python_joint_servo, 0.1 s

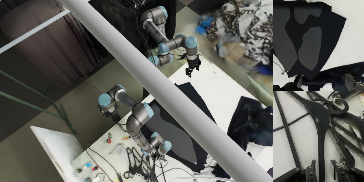R joints 91 -34 92 -155 -117 -130, 689 -274 49, 12 -45 -89, -79 -59 19, 33. L joints 73 -125 111 -103 -81 -15, 379 365 617, 48 2 -88, 0 100 2, 88. Camera 495 -356 1743, -26 23 -94, 67 75 0
right.servo_j([1.594, -0.601, 1.614, -2.714, -2.035, -2.264])
right.gripper.move(0.033)
left.servo_j([1.270, -2.187, 1.943, -1.798, -1.412, -0.260])
left.gripper.move(0.088)

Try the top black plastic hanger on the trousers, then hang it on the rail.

right.servo_j([1.586, -0.579, 1.603, -2.731, -2.036, -2.272])
